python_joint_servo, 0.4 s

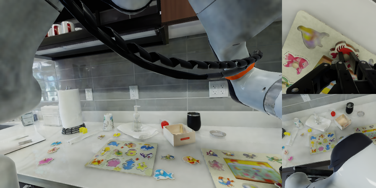R joints -64 42 12 -97 5 141 -104, 431 -538 35, 18 7 -98, -68 73 -7, 12. Camera -8 -313 352, 88 46 -11, 46 -89 -7
arm.servo_j([-1.125, 0.738, 0.208, -1.687, 0.093, 2.455, -1.810])
arm.gripper.move(0.012)

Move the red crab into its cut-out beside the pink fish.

arm.servo_j([-1.124, 0.752, 0.209, -1.679, 0.090, 2.456, -1.826])
arm.gripper.move(0.000)
